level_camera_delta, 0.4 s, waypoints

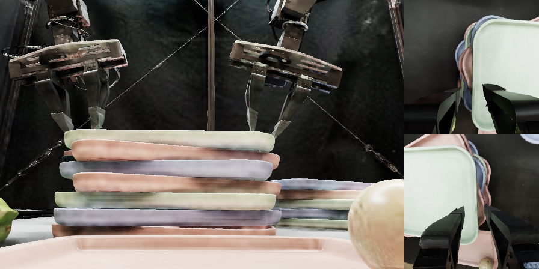R 83 -100 349, -30 94 18, 95 30 -1, 24. L -164 -101 343, 27 96 11, 96 -27 2, 24. Camera 36, 0 -26 97, 100 -1 0

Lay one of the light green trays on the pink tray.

R494529499500500500501 L508527500500500500501
